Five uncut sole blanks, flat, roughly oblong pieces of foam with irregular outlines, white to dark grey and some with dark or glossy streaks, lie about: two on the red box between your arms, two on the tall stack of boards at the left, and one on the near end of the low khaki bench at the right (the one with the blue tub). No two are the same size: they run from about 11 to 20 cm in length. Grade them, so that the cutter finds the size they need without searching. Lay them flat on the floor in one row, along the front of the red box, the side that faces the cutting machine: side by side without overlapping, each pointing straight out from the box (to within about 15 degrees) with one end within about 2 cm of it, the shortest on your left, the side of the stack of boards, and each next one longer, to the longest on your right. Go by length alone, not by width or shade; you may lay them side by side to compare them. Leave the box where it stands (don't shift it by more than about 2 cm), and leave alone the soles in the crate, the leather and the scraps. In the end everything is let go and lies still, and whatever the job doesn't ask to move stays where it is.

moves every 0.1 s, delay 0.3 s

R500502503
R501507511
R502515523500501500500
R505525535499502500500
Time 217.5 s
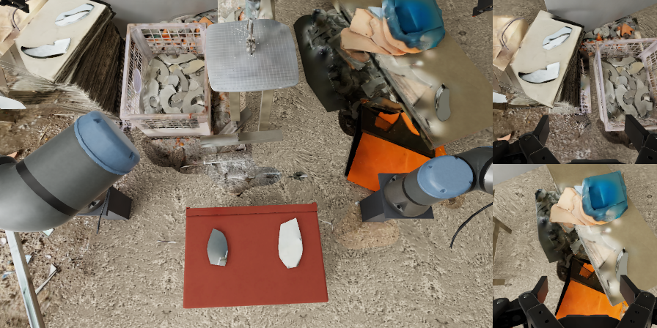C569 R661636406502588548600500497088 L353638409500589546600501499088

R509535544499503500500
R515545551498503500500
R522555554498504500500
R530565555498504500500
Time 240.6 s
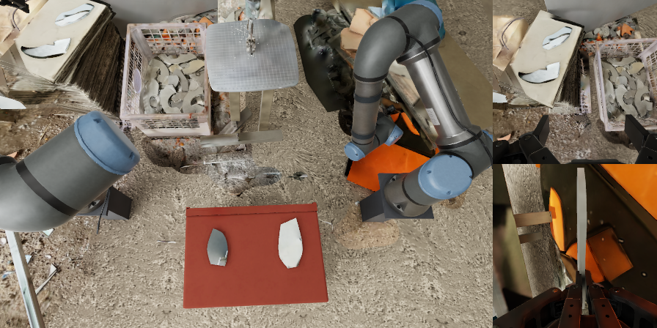C569 R670789422566566535435574481006 L353638409500589546600501499088

hold
hold
R495495498500501505495
R491492497499502510495
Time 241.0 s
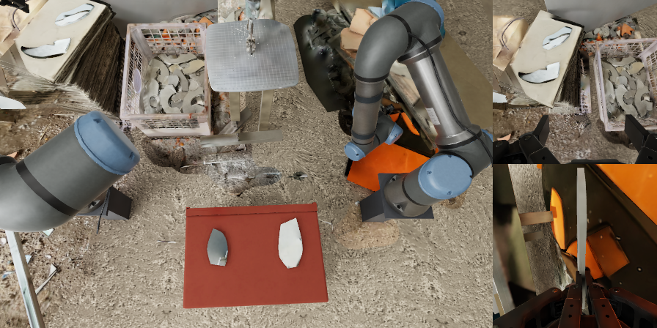C569 R669788422566566535435574481006 L353638409500589546600501499088

R488488497499502513495
R491491498499502510495
R490492498500501508495
R489493497500501508495
R486491497499501508495
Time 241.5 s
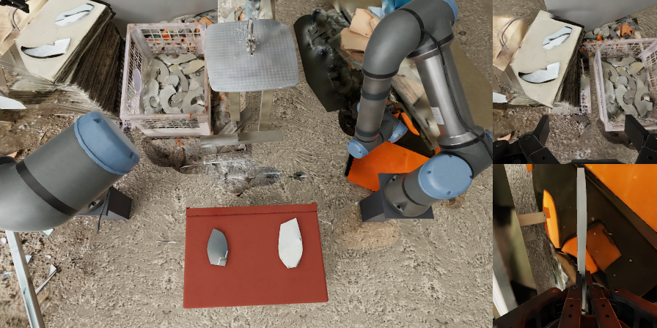C569 R665785421559574533427566482006 L353638409500589546600501499088

R486491497499501508495
R486491497499502508495
R488493496500502508495
R486493497500502507495
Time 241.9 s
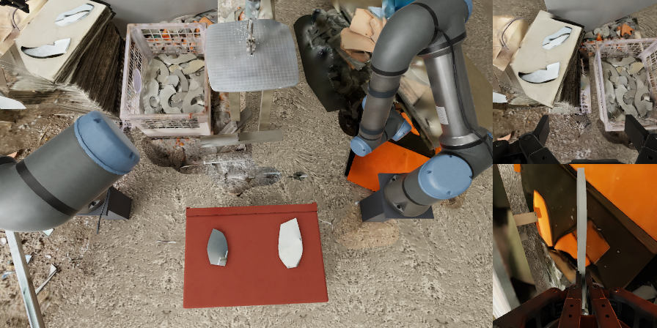C569 R660782420551580532420558483006 L353638409500589546600501499088

R486495497499501507495
R484494497499501507495
R484495497499501508495
R484495497500501507495
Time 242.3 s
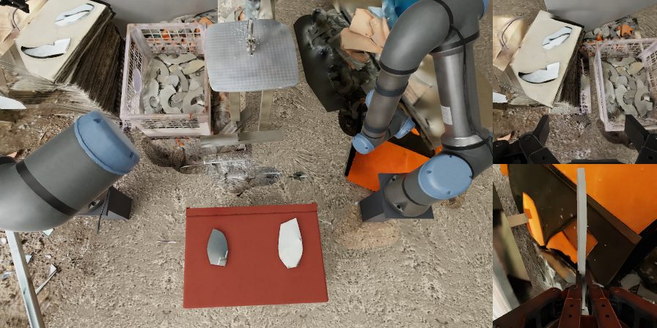C569 R656780419545584531415551485006 L353638409500589546600501499088

R484495497499501507495
R489496498500501505495
R488497498499501505495
R487498497500501506495
